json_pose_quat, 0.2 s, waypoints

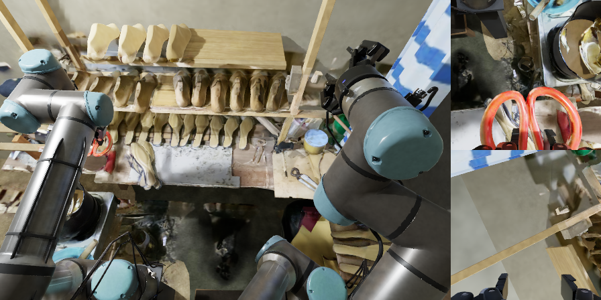R 372 -252 689, 93 -8 -35, -28 47 -84, 59. L 393 424 362, 0 0 -100, 15 99 0, 30. Camera -91 -33 1047, 56 4 -83, 4 -100 -1
{"right": {"position": [0.372, -0.252, 0.689], "rotation": [0.471, -0.402, 0.717, -0.320], "gripper": 0.059}, "left": {"position": [0.393, 0.424, 0.362], "rotation": [0.000, 0.075, 0.997, 0.002], "gripper": 0.030}}

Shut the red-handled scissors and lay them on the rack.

{"right": {"position": [0.371, -0.253, 0.690], "rotation": [0.471, -0.402, 0.717, -0.321]}, "left": {"position": [0.390, 0.433, 0.373], "rotation": [0.000, 0.072, 0.997, 0.002], "gripper": 0.000}}
